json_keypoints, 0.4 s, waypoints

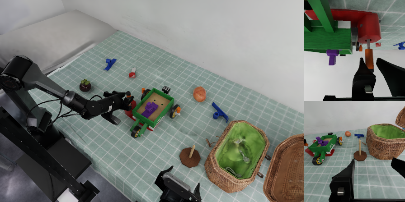R 168 -283 123, 91 9 -40, 6 -100 -7, 99. L 322 114 120, 86 2 -50, -2 100 1, 39. Camera -67 -331 826, 49 38 -79, 61 -79 -1
{"right": {"points": [58.4, -293.2, 170.8, 164.1, -223.4, 126.9, 171.6, -342.3, 118.5]}, "left": {"points": [218.6, 111.7, 180.5, 321.7, 143.9, 120.5, 322.9, 84.5, 120.0]}}

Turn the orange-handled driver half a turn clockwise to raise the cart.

{"right": {"points": [58.4, -293.2, 170.9, 164.1, -223.5, 126.9, 171.7, -342.3, 118.6]}, "left": {"points": [190.6, 105.3, 207.9, 288.6, 141.9, 142.1, 299.0, 84.1, 152.5]}}
